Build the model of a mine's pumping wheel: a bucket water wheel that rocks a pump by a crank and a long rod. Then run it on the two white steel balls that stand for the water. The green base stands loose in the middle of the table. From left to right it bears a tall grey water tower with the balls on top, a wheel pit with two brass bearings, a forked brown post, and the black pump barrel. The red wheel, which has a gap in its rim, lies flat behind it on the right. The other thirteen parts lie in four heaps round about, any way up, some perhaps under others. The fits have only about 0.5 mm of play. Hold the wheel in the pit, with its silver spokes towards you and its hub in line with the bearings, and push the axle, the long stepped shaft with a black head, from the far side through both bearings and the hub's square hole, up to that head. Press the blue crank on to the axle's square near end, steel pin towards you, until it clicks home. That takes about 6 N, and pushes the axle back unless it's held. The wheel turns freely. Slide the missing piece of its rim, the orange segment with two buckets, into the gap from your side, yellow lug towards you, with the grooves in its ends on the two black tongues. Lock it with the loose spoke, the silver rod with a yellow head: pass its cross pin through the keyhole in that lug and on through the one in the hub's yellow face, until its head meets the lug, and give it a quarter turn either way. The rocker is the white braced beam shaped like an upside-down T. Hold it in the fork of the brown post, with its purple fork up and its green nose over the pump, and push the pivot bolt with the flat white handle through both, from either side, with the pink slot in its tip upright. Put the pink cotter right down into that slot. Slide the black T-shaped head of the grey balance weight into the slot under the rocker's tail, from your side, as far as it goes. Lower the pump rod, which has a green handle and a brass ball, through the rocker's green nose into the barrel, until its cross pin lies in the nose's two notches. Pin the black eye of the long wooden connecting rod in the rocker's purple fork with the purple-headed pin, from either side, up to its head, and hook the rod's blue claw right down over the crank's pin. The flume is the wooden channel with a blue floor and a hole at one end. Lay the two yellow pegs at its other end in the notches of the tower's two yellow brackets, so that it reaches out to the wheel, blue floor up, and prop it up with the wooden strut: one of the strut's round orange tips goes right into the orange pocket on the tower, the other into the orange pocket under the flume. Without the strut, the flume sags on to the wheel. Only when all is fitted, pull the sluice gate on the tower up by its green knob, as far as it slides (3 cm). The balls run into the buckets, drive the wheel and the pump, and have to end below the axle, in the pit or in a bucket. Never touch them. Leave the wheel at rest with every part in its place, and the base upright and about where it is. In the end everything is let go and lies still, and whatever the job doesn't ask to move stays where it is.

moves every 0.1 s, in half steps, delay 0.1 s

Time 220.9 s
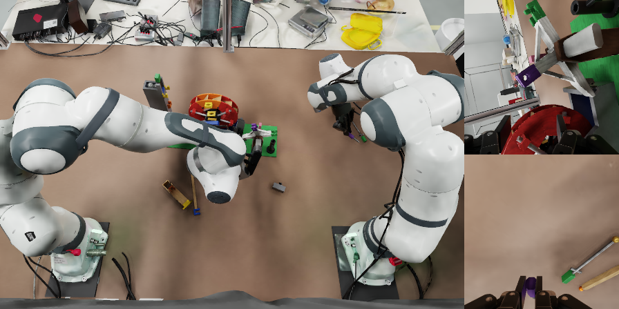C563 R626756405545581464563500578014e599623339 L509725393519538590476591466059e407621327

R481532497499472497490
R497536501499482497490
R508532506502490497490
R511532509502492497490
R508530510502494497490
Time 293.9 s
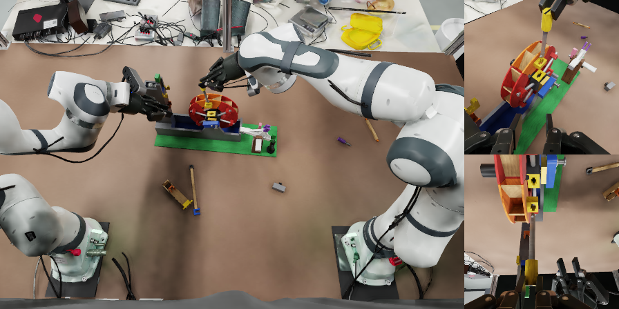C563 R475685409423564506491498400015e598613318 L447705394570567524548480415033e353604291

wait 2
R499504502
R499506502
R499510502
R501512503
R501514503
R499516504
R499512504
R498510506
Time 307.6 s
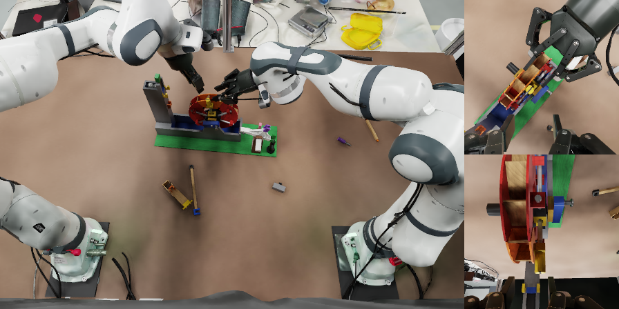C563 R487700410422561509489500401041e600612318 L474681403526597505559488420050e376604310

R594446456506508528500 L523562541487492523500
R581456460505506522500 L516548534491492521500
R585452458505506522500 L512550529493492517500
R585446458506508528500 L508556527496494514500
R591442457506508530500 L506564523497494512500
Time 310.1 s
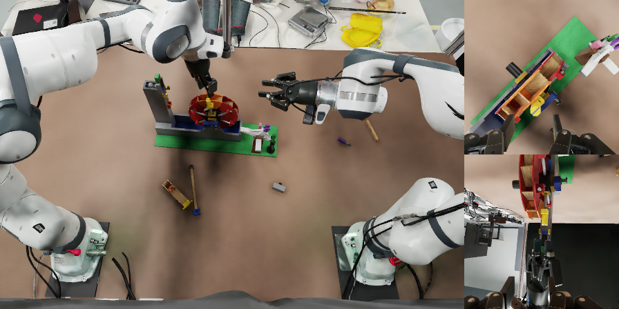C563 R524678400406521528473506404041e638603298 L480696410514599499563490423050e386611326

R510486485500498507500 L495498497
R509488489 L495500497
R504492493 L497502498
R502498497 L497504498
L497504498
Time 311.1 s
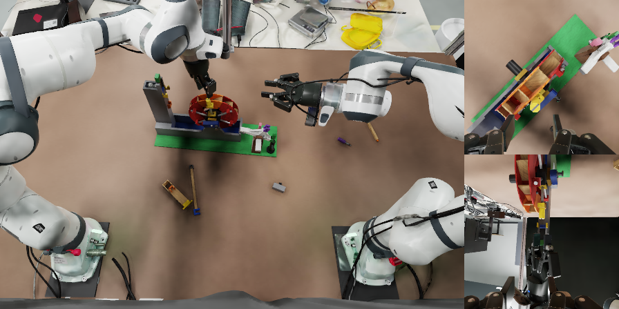C563 R526676397405517527473505404041e642604296 L479696409514599499563490423050e386610325

R496504502 L502500504
R496504502 L502500504
R496504502
R496504502
R496504502
R496504502
R495504504
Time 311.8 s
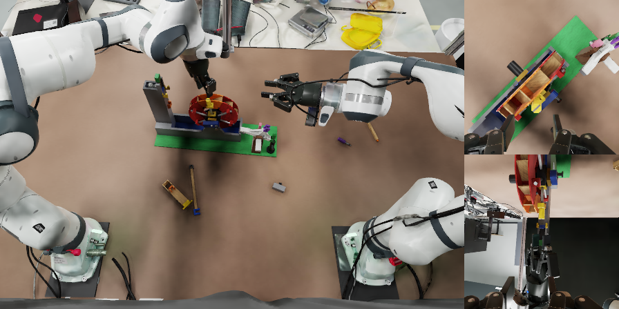C563 R526676397405518527474505404041e642604296 L479696409514599499563490423050e386610325

R495504504
R497504505
R497502505
R499502504
hold
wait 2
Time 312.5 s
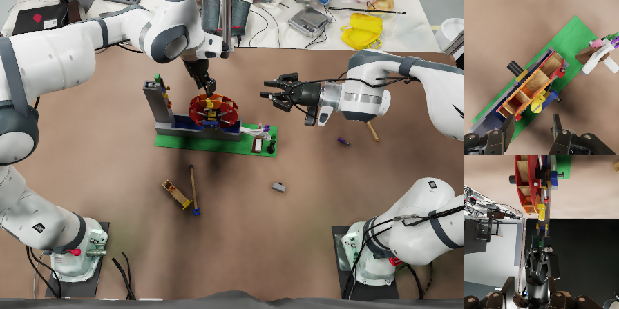C563 R525677398405518527474505404041e641604296 L479696409514599499563490423050e386610325

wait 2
L503512499
L506524499501500503500
L507536497
L508542498
L509546504501498503500
L510544507
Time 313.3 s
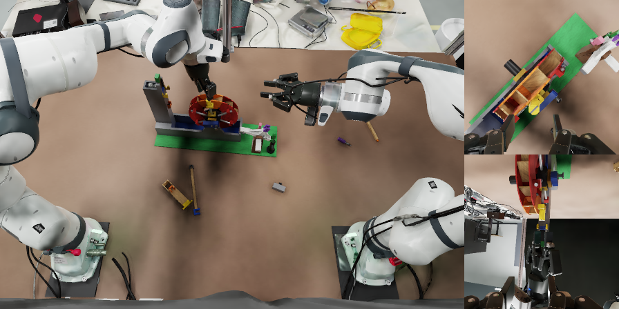C563 R525677398405518527474506404041e641604296 L479699408514599499563491423050e386610325

L509534508
L509530508
L506526509
L506524509
L506524509
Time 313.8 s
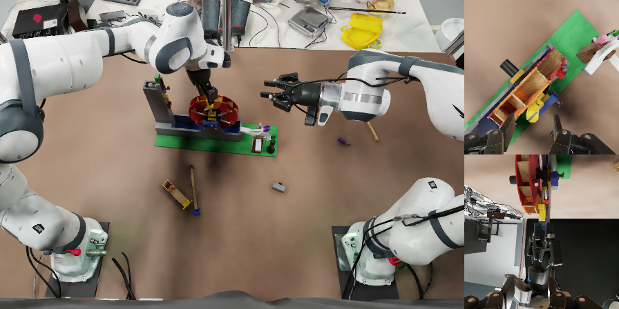C563 R525677398405518527474505404041e641604296 L480705408514599499563490423050e387611327

L507524507
L507526507
L507522507
L504516508502496504500
L503510509502496504500
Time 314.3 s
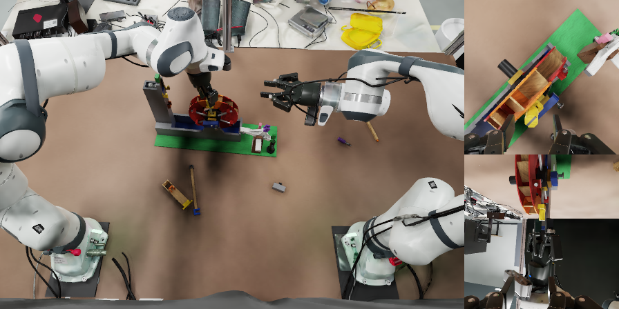C563 R525677398405518527474505404041e641604296 L480708408514599499563490423050e388611327

L503508509502496504500
L504506508
L504506508
L506506506
L506504506
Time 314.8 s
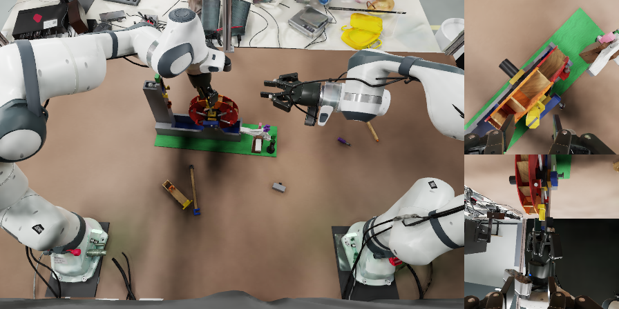C563 R525677398405518527474505404041e641604296 L480708408513599499563491423050e388612327

L506502506
L506498506
L504496505
L502496504
hold
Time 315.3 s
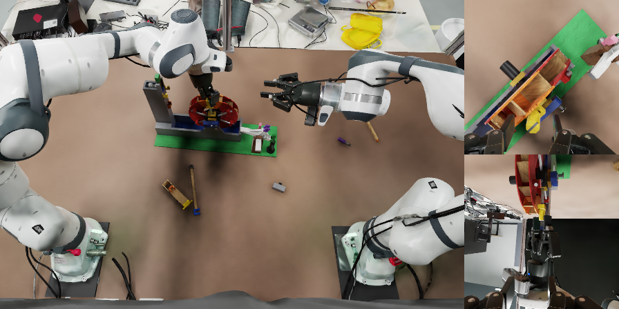C563 R525677398405518527474505404041e641604296 L481709409513599500564492424050e388612328

hold
L498500496
L496500495
L496500495
L498500496
hold
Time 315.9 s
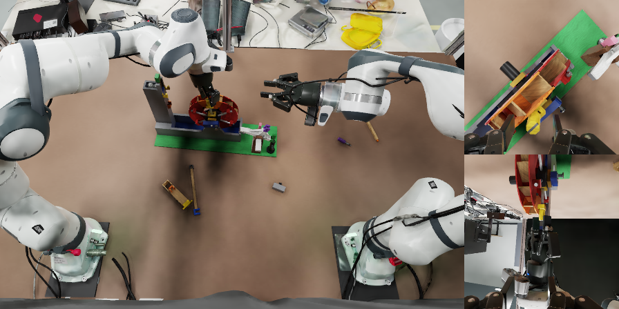C563 R525677398405518527474505404041e641604296 L481709409512599500564492424050e389612328

hold
L498498499500500500460
L498498499500500500460
L498498499500500500460
L498498499500500500468
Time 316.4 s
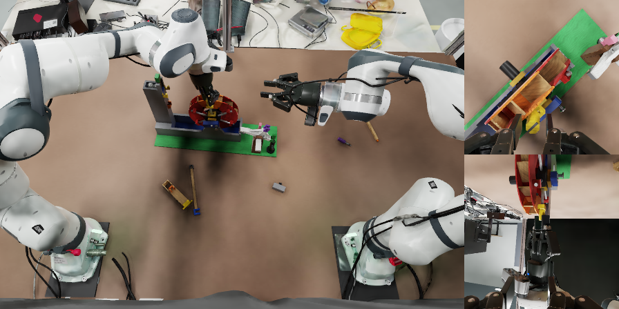C563 R525677398405518527474505404041e641604296 L481709409512599500564492424025e389612328

L498498499500500500483
L498498499500500500484
L500498500500500500484
L500498500500500500484
L500498500
L500500500
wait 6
L498500499500484500490
L498500499497468501490
L498500499496454499490
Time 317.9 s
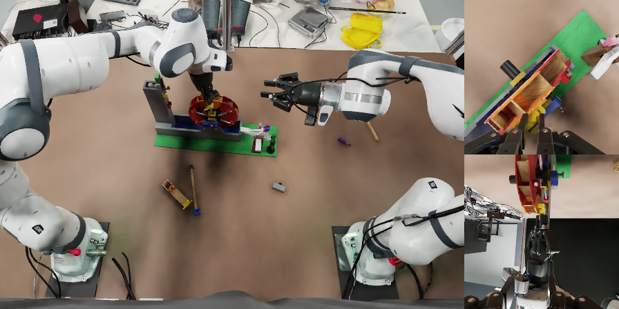C563 R525676398405518527474505404041e641604296 L481709409512599500567492426016e389612328

L497500501496450499490
L497500501494448498490
L497500501494446498490
L497500501494446498490
L497498501494444498490
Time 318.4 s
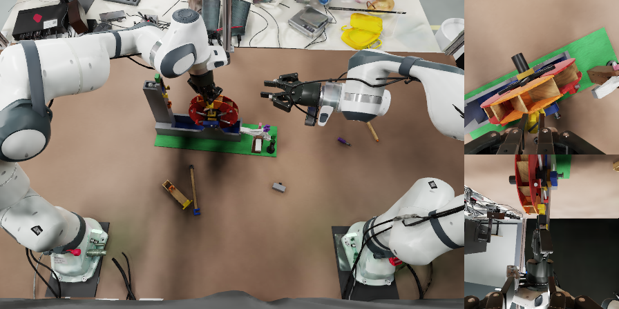C563 R525677398405518527474505404041e641604296 L481709409512599500587490452016e389612328

L497498501494444498490
L496498499492444497490
L496500499492444497490
L496500499492444497490
L496500499492444497490
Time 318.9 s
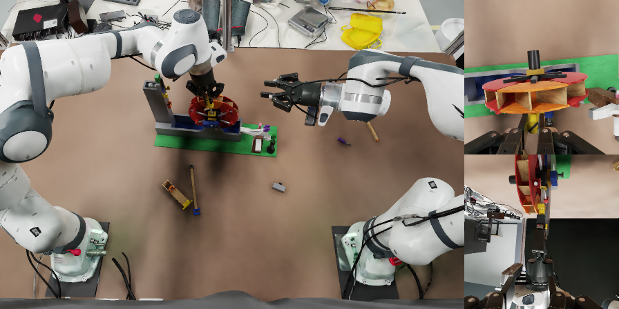C563 R525677398405518527474505404041e641604296 L481709410511599501598489486016e390612328

L496500499491444496490
L496500499491444496490
L496500499491444496490
L496500499491444496490
L496500499491444496490
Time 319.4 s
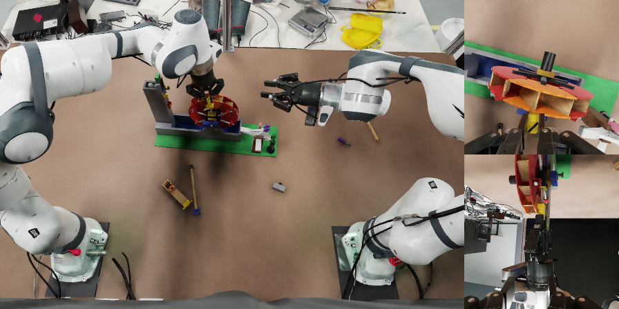C563 R525677398405518527474505404041e641604296 L481709410510599502597490522016e390612327

L496500499489444495490
L497500498489444495490
L497500498490444493490
L497500498490444493490
L497500498492460494490
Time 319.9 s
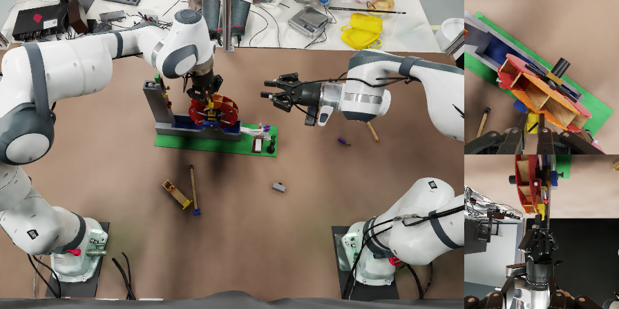C563 R525677398405518527474505404041e641604296 L480709410509600502584491554016e391612327

L497500498493476496490
L497500498494488494490
L497500498496492495490
L498500499496494495490
L499500497496496495490
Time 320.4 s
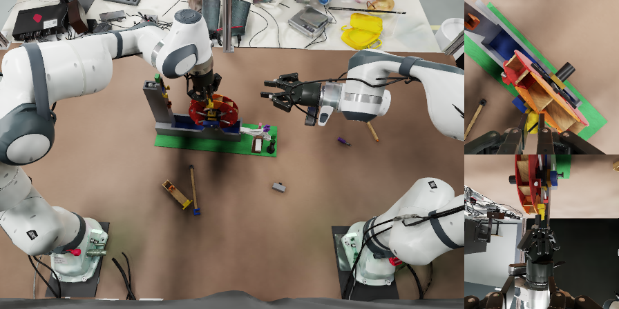C563 R525677398405518527474505404041e641604296 L480709410509600502576492565016e391612327

L499500497496498495490
hold
L501500496
L501500496
L501500496
